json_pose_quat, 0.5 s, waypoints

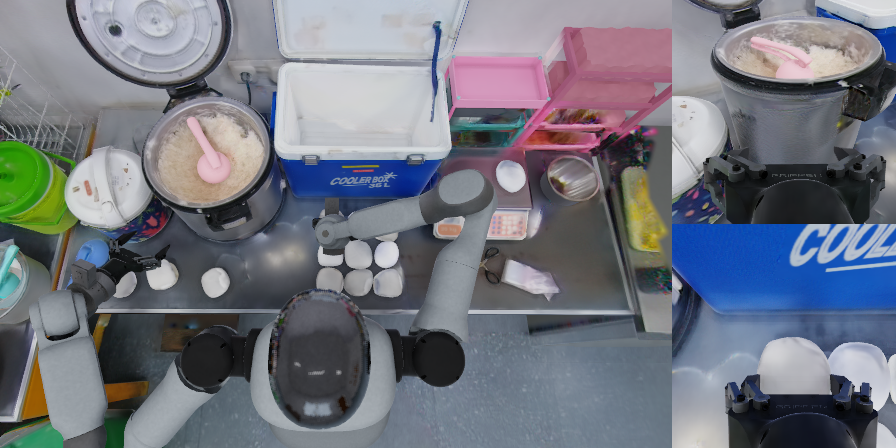R 432 -11 67, 42 0 -91, 0 -100 0, 77. L 303 472 286, 77 -29 -57, -37 -93 -2, 102. Camera -12 -14 1308, 33 -1 -94, 1 -100 1
{"right": {"position": [0.432, -0.011, 0.067], "rotation": [0.002, -0.976, 0.000, -0.217], "gripper": 0.077}, "left": {"position": [0.303, 0.472, 0.286], "rotation": [0.076, 0.871, -0.170, 0.456], "gripper": 0.102}}

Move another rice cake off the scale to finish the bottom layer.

{"right": {"position": [0.431, -0.012, 0.024], "gripper": 0.067}}
